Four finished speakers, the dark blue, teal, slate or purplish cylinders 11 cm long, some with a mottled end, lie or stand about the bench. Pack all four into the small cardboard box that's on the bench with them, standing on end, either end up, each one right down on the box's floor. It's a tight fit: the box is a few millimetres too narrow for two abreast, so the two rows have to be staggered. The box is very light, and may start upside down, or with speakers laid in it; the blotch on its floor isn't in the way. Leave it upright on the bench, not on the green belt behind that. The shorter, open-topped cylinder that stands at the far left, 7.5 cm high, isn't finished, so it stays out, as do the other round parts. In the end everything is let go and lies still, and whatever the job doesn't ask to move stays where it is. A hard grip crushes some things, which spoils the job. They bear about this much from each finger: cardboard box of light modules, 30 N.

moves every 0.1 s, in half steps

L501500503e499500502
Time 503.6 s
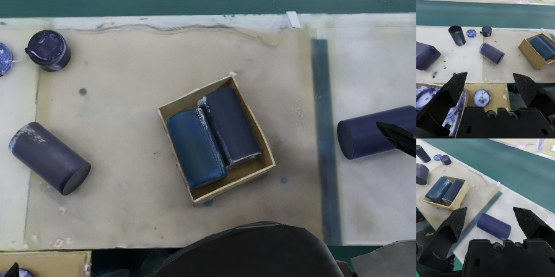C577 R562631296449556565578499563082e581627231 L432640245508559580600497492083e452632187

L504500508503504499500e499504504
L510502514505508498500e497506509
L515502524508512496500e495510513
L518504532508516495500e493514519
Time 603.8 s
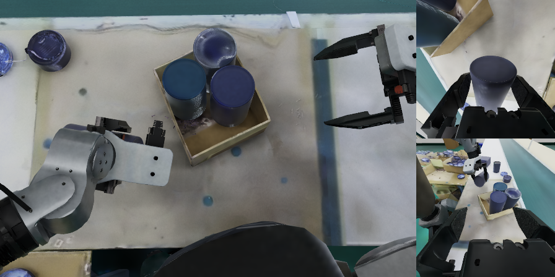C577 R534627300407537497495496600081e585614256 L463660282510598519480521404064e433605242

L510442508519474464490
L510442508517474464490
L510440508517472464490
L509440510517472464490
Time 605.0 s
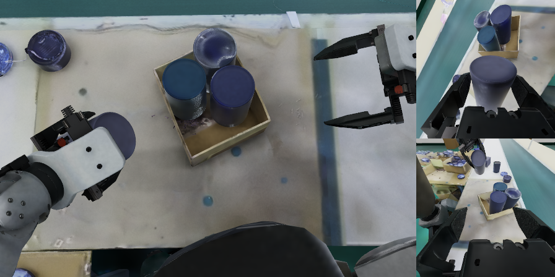C577 R534627300407537497495496600081e585614256 L465640282540573555545537419064e429599220

L510452508514484473490
L509468505510492484490
L503480503507494492490
L505488504
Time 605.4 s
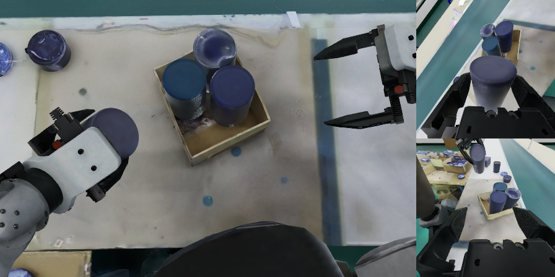C577 R534627300407537497495496600081e585614256 L467635282544566561553536423064e429597216

L501492503
L501492504
L501492503
L501492503
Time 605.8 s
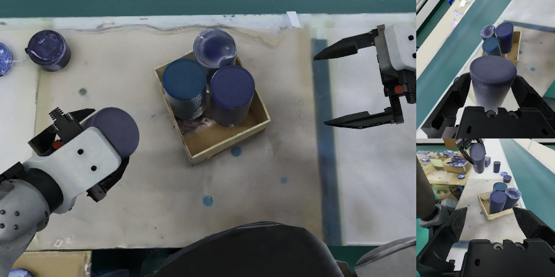C577 R534627300407537497495496600081e585614256 L468635283544565562554536424064e429597216

L499494502
hold
hold
hold
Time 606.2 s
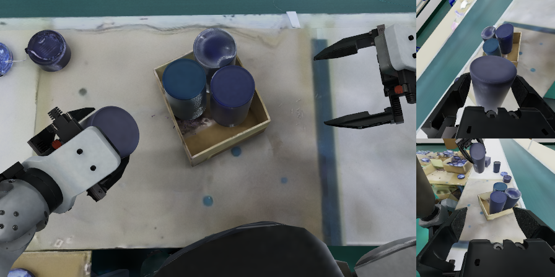C577 R534627300407537497495496600081e585614256 L468634283544564563554537424064e429597216

hold
L501500503e499502502
L506498506503500497490e498506506
L513496511506498494490e498510510
L518496515508496490490e497516514
L526490522511496487490e497520520
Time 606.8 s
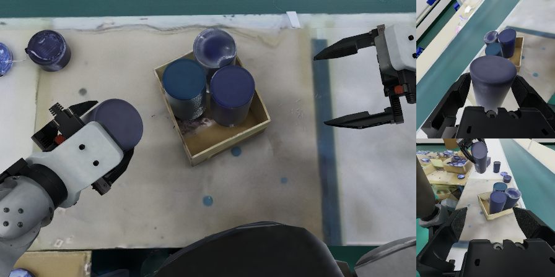C577 R534627300407537497495496600081e585614256 L470633285546559566557538427064e429599218

L534488525514496484490e498526525
L535486526517492483490e498528529
L539482527518490481490e499532532
L542480526516488478490e500534534
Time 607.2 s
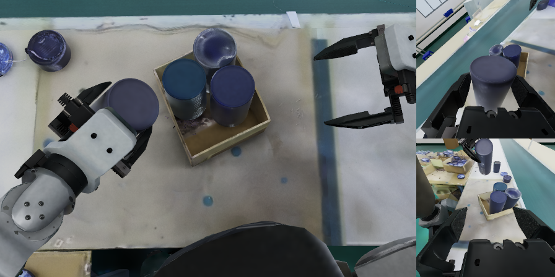C577 R534627300407537497495496600081e585614256 L476630291548546575565538435064e428604223

L545480523515488476490e504538537
L541478521516486474490e507538539
L543476517514486473490e511540540
L540476514512484472490e515540541
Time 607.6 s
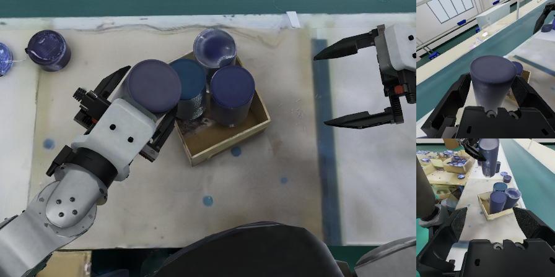C577 R534627300407537497495496600081e585614256 L484627296546532583577532445064e430611230

L541476510511484474490e519540543
L536478507509482476490e521538542
L535480502506484477490e525536543
L533480497504484478490e526534539
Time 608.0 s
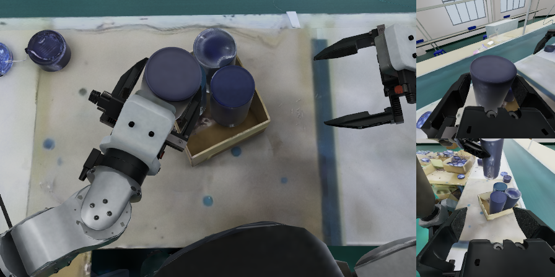C577 R534627300407537497495496600081e585614256 L491623298540521589587521456064e434618237

L531484492503486480490e529532538
L529486489502486482490e530528536
L526488488501488485490e531526532
L524488485499490485490e532524530
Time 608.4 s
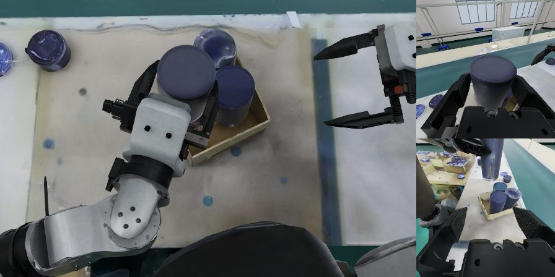C577 R534627300407537497495496600081e585614256 L495621298533517593593511465064e439623243

L523488485498492487490e530520528
L519490483500492489490e529516525
L519492483500494494490e526514522
L517494483499498496490e521510518
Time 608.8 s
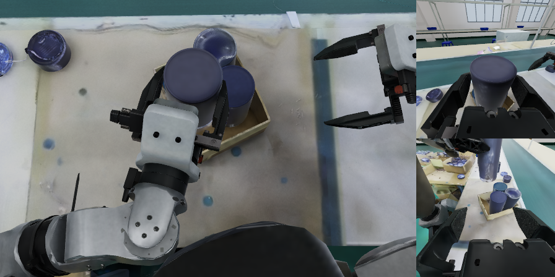C577 R534627300407537497495496600081e585614256 L497620297527517595596503472064e443627247

L516494485499500496490e516508514
L513494488e512504509
L512494491e508502507
L512494491504506501490
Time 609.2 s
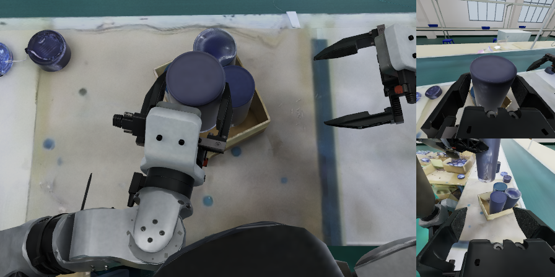C577 R534627300407537497495496600081e585614256 L498620296526517595597501474064e445628248

L511494493504506501490
L511494493504506501490
L510496495
L506496496
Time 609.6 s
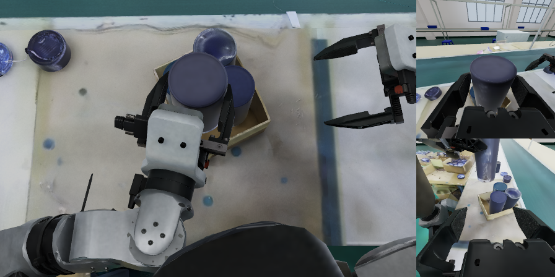C577 R534627300407537497495496600081e585614256 L499620295527517595596502472064e445628248

L505498498
hold
hold
hold
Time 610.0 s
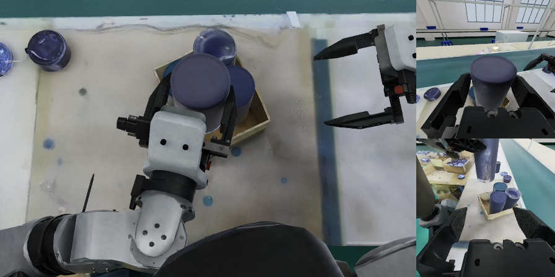C577 R534627300407537497495496600081e585614256 L499619295528516595596502472064e445628248

hold
L500512500
L498524499
L498534499
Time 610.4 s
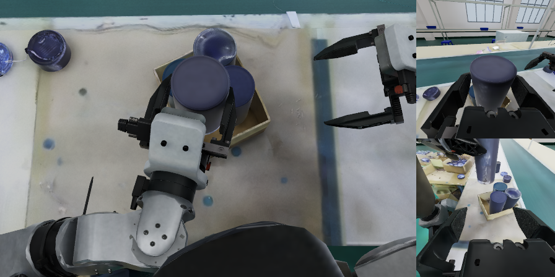C577 R534627300407537497495496600081e585614256 L499622295528516595596502472064e445630246

L498534499
L500532500
L501534498
L501528498
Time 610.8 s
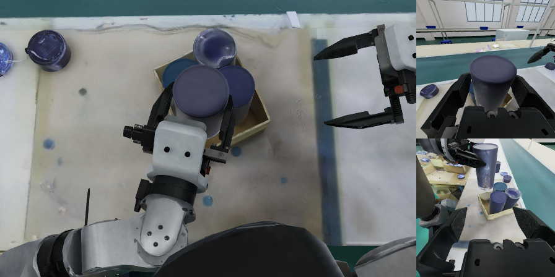C577 R534627300407537497495496600081e585614256 L499628295528517595596503471064e445634242

L498526499
L498526499
L498528499
L501524498
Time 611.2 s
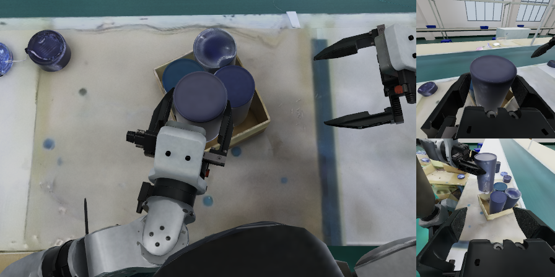C577 R534627300407537497495496600081e585614256 L499633295527517595596503472064e445636238

L501520498
L502518501e495500492
L501516503e496498494
L501516503
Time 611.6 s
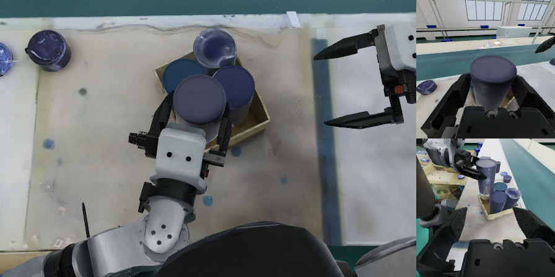C577 R534627300407537497495496600081e585614256 L499636295527517595596504472064e445636236

L504512501
L502514501
L502512501
L503510499
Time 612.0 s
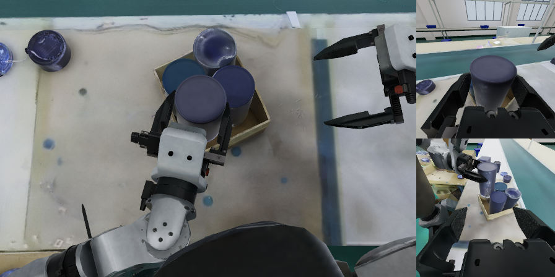C577 R534627300407537497495496600081e585614256 L499638296527517595596504472064e445637235

L503508499
L503508499
L503508499
L503506499
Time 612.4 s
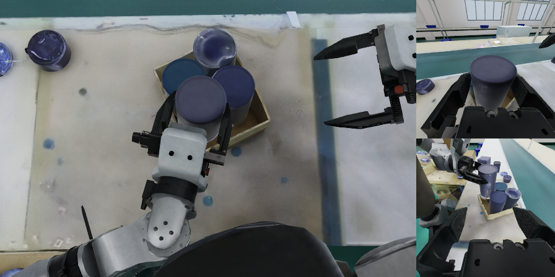C577 R534627300407537497495496600081e585614256 L499640296527517595596504472064e445637235

L501506498e496496501
L501508498e496496501
L503508499
L503506499
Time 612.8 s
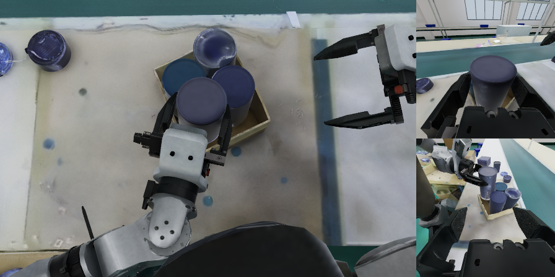C577 R534627300407537497495496600081e585614256 L499641296527517595596504472064e444637235

L501506498
L501506498
L501506498
L501504498
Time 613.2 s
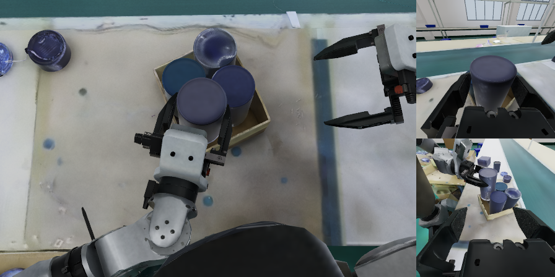C577 R534627300407537497495496600081e585614256 L499642297527517595596504472064e444637234

hold
hold
hold
hold
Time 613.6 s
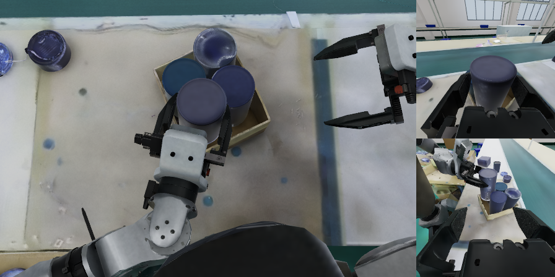C577 R534627300407537497495496600081e585614256 L499643297527517595596503472064e444637234

hold
hold
hold
L503502499
L503506499502500501490
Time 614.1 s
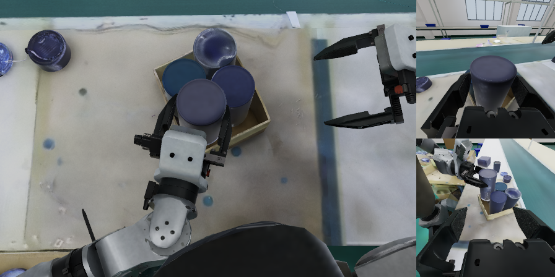C577 R534627300407537497495496600081e585614256 L499643296527517595596503472064e445638233

L502516501
L502526501
L500530500
L500530500
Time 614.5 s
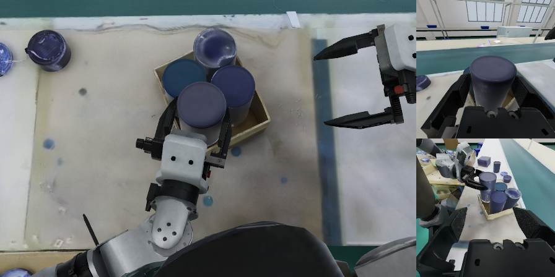C577 R534627300407537497495496600081e585614256 L499646296527515595596503473064e445639232

L501534498
L500528500
L500524500
L500522500
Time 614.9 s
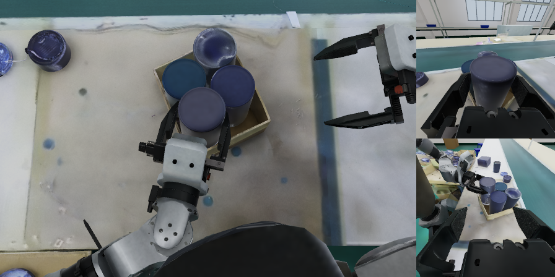C577 R534627300407537497495496600081e585614256 L499650296527516595596503472064e446640230

L500522500
L500522500
L501520498
L501518498
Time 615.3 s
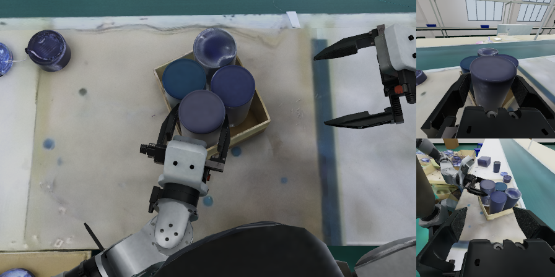C577 R534627300407537497495496600081e585614256 L499653296527515595596503473064e446641229

L501518498
L501518498
L501516498
L501516498
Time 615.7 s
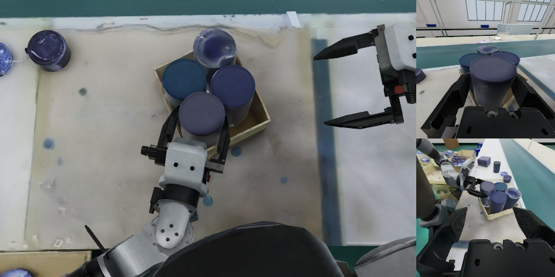C577 R534627300407537497495496600081e585614256 L499655296527515595596503473064e447641228

L501516498
L501516498
L501512498
L501512498
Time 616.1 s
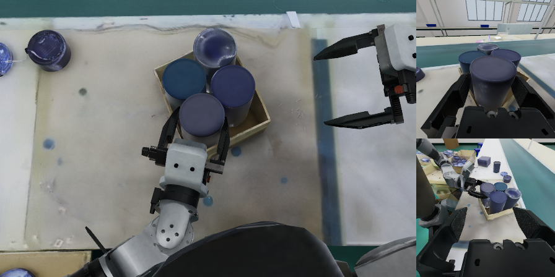C577 R534627300407537497495496600081e585614256 L499657296527515595596503473064e447642228

L501512498
L501514498
L501516498
L501516498
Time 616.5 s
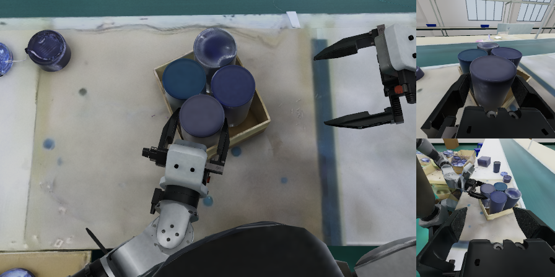C577 R534627300407537497495496600081e585614256 L499658296527515595596503473064e448642227

L501516498
L501512498
L501510498
L501506498
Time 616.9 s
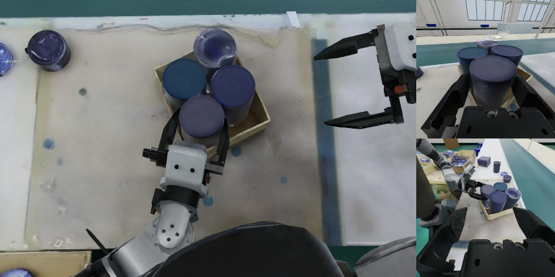C577 R534627300407537497495496600081e585614256 L499659296527515595596503473064e448642227

L501506498
L501506498
L501506498
L501506498
L501506498
L501504498
L501504498
L501504498
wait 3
L500502500500500500514
L500500500500500500510
L500488500500500500507
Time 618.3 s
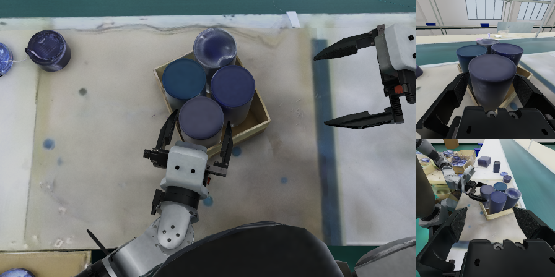C577 R534627300407537497495496600081e585614256 L499660296527516595596503472073e448642227

L500472500
L499438497501500498509
L494414498501498498509
L481398495501500498506
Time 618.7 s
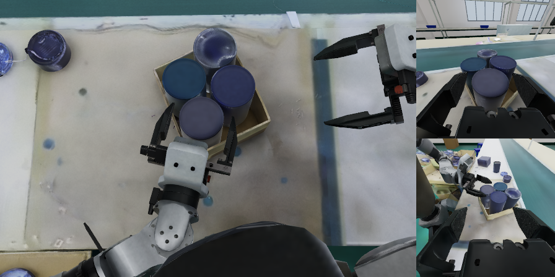C577 R534627300407537497495496600081e585614256 L499650296527515595596504472081e445639229

L466396494
L457418495
L465436496
L479466499
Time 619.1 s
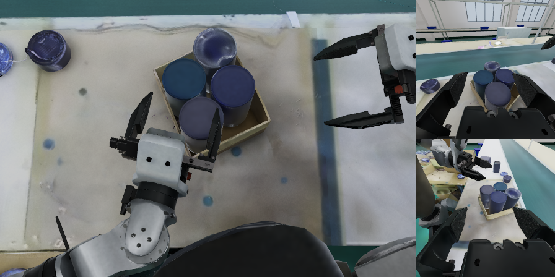C577 R534627300407537497495496600081e585614256 L493637295528516595596504471082e439633231

L490480503
L497490503
L497492503
L497492503
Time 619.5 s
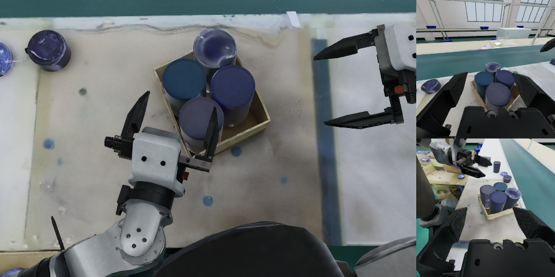C577 R534627300407537497495496600081e585614256 L492636295528515595596503471082e438632231

L497494503
L497494503
L497496503
hold
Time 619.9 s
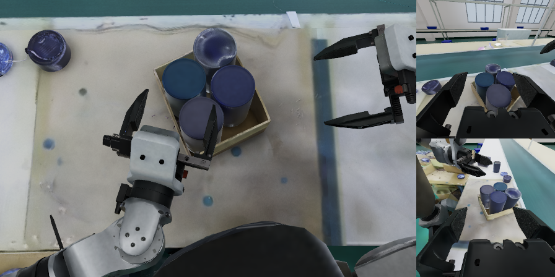C577 R534627300407537497495496600081e585614256 L492635295528515595596503472082e438631231

hold
hold
hold
hold
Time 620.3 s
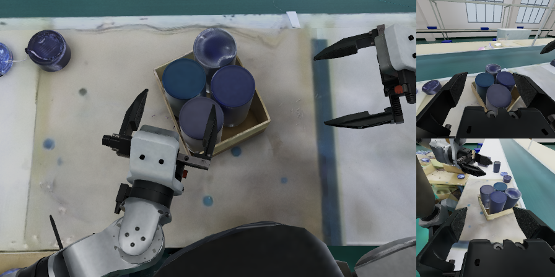C577 R534627300407537497495496600081e585614256 L492635295528515595596503472082e438631231

hold
hold
hold
hold
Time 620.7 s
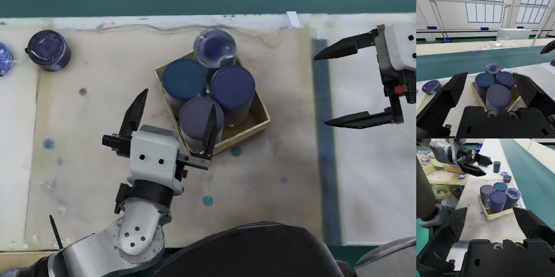C577 R534627300407537497495496600081e585614256 L492635295528515595596503472082e438631231

hold
hold
hold
hold
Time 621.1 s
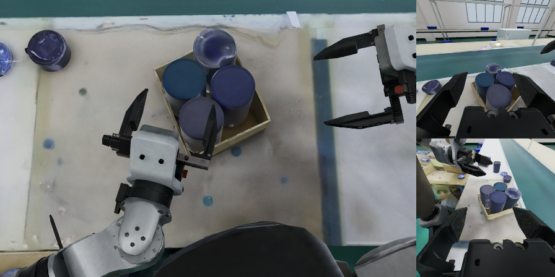C577 R534627300407537497495496600081e585614256 L492635295528515595596503472082e438631231

done
